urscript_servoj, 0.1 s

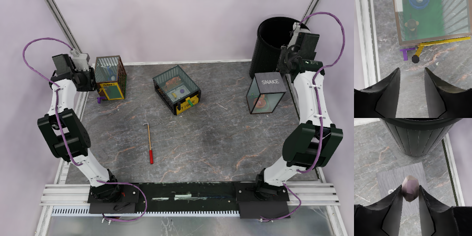R joints -12 93 91 -33 1 0, 447 -403 283, 80 -17 -57, -21 -98 0, 22. L joints 20 103 87 -31 16 17, 453 430 181, 71 -4 -71, -6 -100 0, 34. Camera -176 1 949, 50 4 -86, 0 -100 -4
servoj([-0.2073, 1.6276, 1.5899, -0.5808, 0.0130, -0.0061]) # right
rq_move(189) # right
servoj([0.3467, 1.7952, 1.5121, -0.5468, 0.2837, 0.2942]) # left
rq_move(153) # left

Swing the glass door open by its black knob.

servoj([-0.2242, 1.6696, 1.6748, -0.4992, 0.0115, -0.0084]) # right
rq_move(255) # right
servoj([0.3344, 1.8287, 1.4592, -0.4523, 0.2761, 0.2736]) # left
rq_move(151) # left
